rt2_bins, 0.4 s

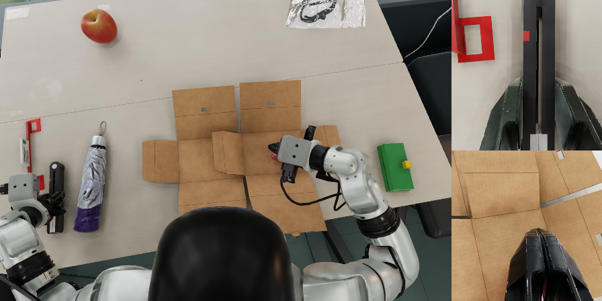R 270 -102 101, 40 67 -62, 91 -23 34, 0. L 175 414 12, 55 8 -83, 17 -98 2, 23. Camera 76 3 671, 31 0 -95, 0 -100 0

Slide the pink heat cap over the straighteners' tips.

0 133 162 114 127 161 125 255 128 128 128 128 128 128 255
